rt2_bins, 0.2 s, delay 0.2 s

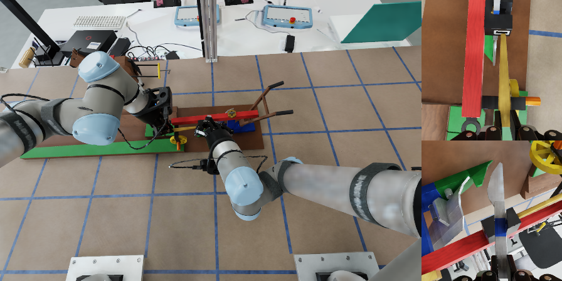R 538 12 156, 84 26 -47, -5 91 42, 13. L 529 158 125, 1 -27 -96, -99 -10 2, 14. Camera 219 -14 696, 41 3 -91, -2 -100 -5

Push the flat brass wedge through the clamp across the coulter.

0 128 128 128 128 128 128 255 129 123 128 128 128 128 255
